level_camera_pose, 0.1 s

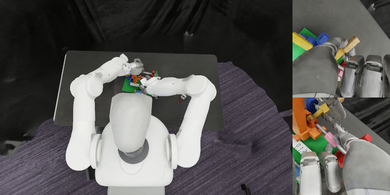R 11 1160 503, -39 35 85, 15 -89 43, 11, tips -35 -89 192, -34 -106 192, -17 -77 100, 3 -78 93, 23 -84 83. L -38 1137 584, 15 69 71, 98 -1 -19, 12, tips -41 84 194, -40 105 194, -20 75 101, 1 77 96, 18 80 85. Camera 1240, 1 95 30, 100 -1 0
R503790376461535585515411543011t500500500i500500500m500500500r500500500l500500500 L491784396515569571598499481012t500500500i500500500m500500500r500500500l500500500

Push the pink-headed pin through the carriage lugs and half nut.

R503790376461534586515411542000i500499500 L491784396515569571598499481000i500499500
